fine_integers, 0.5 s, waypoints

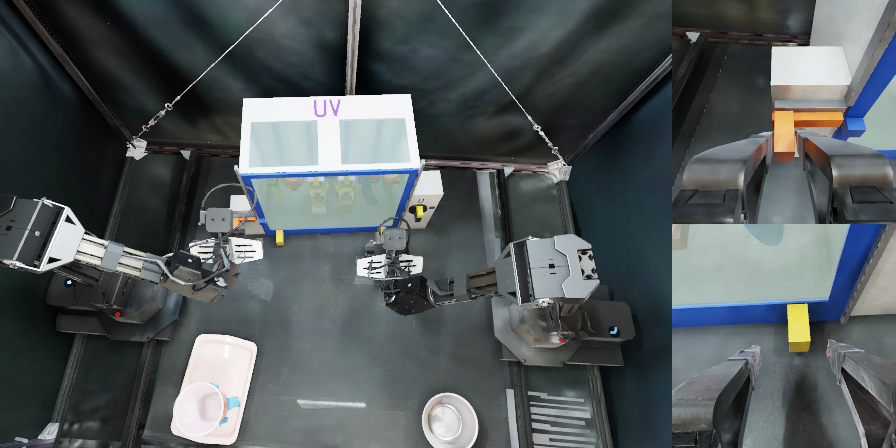R 169 -107 46, 82 10 -57, 10 -99 -2, 44. L 157 244 123, 82 6 -58, 8 -100 1, 14. Camera -192 -4 1000, 39 2 -92, 6 -100 1
16901,-10653,4617,-27220,-1287,-14297,4433,15749,24448,12293,-27574,-1193,-14328,1377

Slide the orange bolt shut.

16187,-11228,4959,-27352,-1297,-14347,4516,15667,24751,12391,-27447,-1278,-14285,0
